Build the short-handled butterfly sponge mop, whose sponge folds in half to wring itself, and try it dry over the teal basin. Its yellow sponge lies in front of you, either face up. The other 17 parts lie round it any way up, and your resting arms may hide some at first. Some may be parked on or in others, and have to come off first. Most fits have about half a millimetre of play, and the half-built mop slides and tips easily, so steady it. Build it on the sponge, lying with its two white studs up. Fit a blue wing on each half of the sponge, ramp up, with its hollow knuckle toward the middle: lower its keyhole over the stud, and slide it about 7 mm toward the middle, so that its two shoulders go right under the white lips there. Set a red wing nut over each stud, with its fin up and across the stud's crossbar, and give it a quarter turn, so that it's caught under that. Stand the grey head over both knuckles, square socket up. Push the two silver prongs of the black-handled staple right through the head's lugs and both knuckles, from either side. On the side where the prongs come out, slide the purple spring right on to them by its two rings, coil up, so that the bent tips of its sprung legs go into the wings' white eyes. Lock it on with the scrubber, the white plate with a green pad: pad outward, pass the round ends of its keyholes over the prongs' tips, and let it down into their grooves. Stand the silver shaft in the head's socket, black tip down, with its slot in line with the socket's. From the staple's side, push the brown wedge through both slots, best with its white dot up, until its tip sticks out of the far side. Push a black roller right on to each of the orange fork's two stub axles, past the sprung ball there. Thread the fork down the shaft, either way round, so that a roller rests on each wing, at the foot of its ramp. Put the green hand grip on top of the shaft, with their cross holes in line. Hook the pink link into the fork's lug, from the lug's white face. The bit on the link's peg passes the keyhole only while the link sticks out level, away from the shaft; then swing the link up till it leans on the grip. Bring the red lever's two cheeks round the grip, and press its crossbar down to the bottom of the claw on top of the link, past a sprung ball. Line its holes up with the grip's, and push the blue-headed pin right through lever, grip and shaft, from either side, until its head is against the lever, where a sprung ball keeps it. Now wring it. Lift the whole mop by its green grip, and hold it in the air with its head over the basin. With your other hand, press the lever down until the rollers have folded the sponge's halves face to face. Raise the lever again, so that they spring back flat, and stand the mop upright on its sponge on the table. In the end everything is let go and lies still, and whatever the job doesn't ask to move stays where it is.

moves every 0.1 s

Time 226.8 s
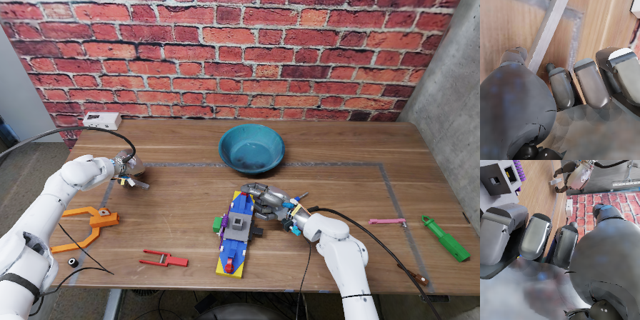C549 R503685385404480519503424436032e565673258 L398720421455587520540499592036e402631303

L497504502
L497505502
L498503502
L499502501
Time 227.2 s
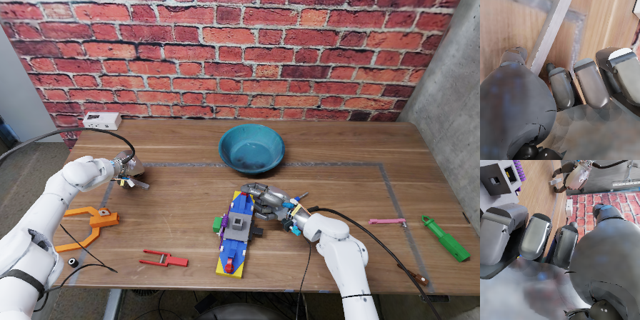C549 R503685385404480519503424436032e565673258 L397722422455587520540499592036e404630305

L499502501
L499502500500499500485
L499502500500499500485
L500502499500500500494
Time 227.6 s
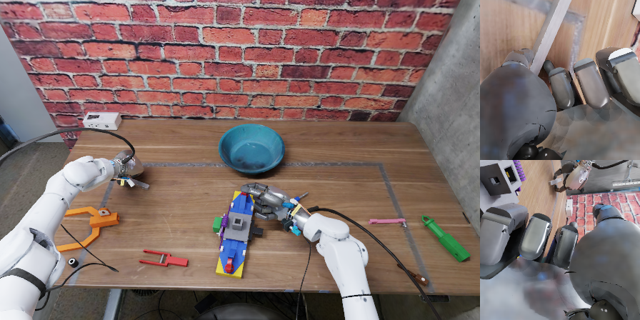C549 R503685385404480519503424436032e565673258 L397722422455587520539498592021e405630305

L501502499
L500502499500500500479
L500502499500500500479
L500501499500500500488
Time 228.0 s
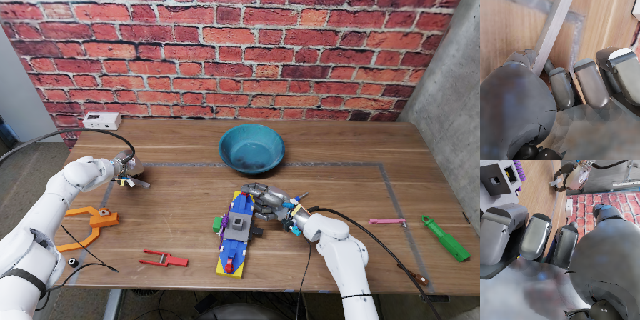C549 R503685385404480519503424436032e565673258 L397722422455587521539498592014e405630305

L500501498500500500488
L501502498499500500488
L500502498
hold
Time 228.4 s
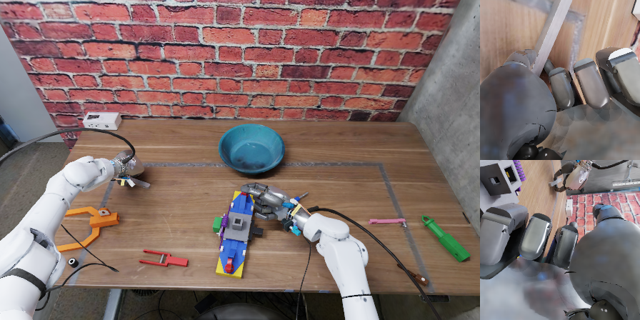C549 R503685385404480519503424436032e565673258 L397722422455587521539498592014e405630305

L500501499
L500501499
L500501499
L500501499
L500501499
L500501499
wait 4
L500491499
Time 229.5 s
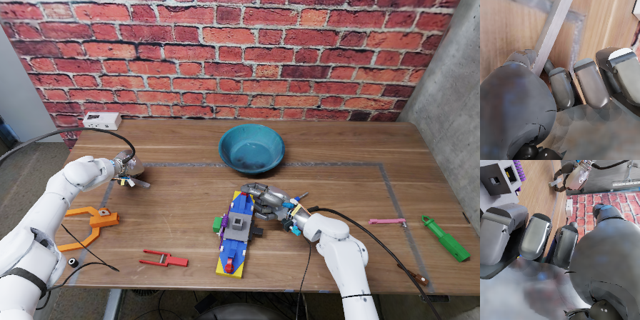C549 R503685385404480519503424436032e565673258 L397722422455587520539499592014e404630305

L500482499
L505470497502500496490
L511462494504500493490
L523464486504500488490
